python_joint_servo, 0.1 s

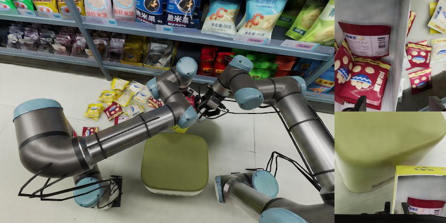R joints 93 -106 111 -85 -66 32, 315 -127 281, -18 39 -90, 54 80 24, 19. L joints 28 -79 90 -107 -72 -25, 471 -38 264, 33 5 -94, 55 80 24, 88. Camera -39 23 1003, 46 0 -89, -4 -100 -2
right.servo_j([1.624, -1.847, 1.933, -1.479, -1.159, 0.567])
right.gripper.move(0.019)
left.servo_j([0.491, -1.379, 1.569, -1.875, -1.249, -0.428])
left.gripper.move(0.088)

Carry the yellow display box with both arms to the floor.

right.servo_j([1.629, -1.839, 1.952, -1.510, -1.159, 0.581])
left.servo_j([0.500, -1.366, 1.582, -1.907, -1.251, -0.412])
left.gripper.move(0.047)
